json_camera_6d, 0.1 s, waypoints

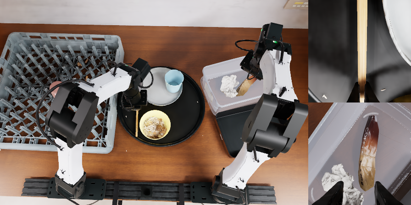R 373 -122 888, 21 9 97, 79 57 -22, 35. L -70 22 955, 9 46 88, 100 -4 -8, 6. Camera 912, -1 -40 -92
{"right": {"position": [0.373, -0.122, 0.888], "rotation": [0.575, -0.817, -0.049, 0.792, 0.570, -0.218], "gripper": 0.035}, "left": {"position": [-0.070, 0.022, 0.955], "rotation": [0.000, -0.886, 0.463, 0.996, -0.041, -0.077], "gripper": 0.006}}

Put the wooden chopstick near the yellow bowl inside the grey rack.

{"right": {"position": [0.339, -0.117, 0.869], "rotation": [0.487, -0.871, -0.061, 0.859, 0.491, -0.146], "gripper": 0.034}, "left": {"position": [-0.072, 0.001, 0.927], "rotation": [0.044, -0.907, 0.420, 0.994, -0.004, -0.113], "gripper": 0.000}}
